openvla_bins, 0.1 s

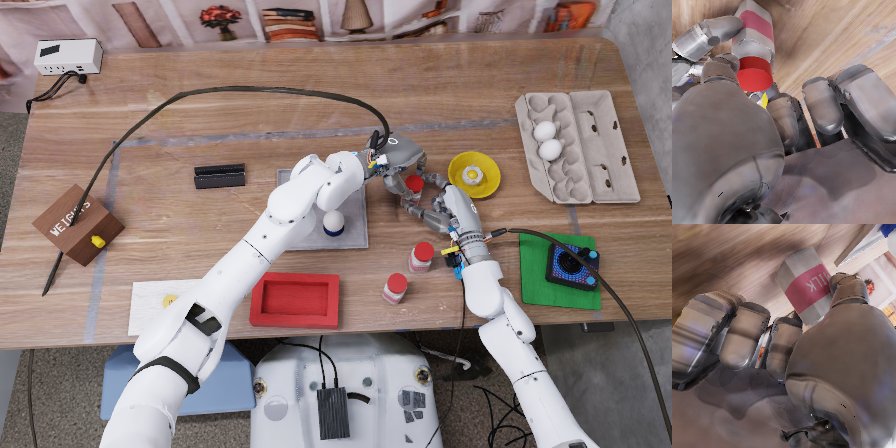R 165 -63 1100, -73 -19 66, -50 80 -33, 37, tips -52 -140 232, -50 -189 233, -19 -137 131, 1 -142 128, 18 -151 119. L 160 -82 1061, 16 42 89, 33 -87 35, 34, tips -80 143 222, -81 189 223, -42 139 132, -21 145 131, -2 149 119. Camera 1036, 0 -37 -93

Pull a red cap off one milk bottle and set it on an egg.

128 128 128 128 128 128 53 128 128 128 128 128 128 128 128 128 128 128 128 128 128 128 128 127 128 128 128 128 60 128 128 128 128 128 128 128 128 128 128 128 128 128 128 128
